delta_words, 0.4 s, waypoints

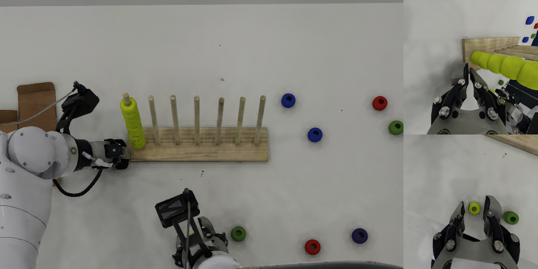R -16 1023 182, -24 81 54, 91 0 40, 41. L -146 1034 344, 62 74 26, 77 -64 -1, 0. Camera 1052, 0 94 35, 100 0 0

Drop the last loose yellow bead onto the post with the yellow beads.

R down 11 near 1 close 25 L right 0
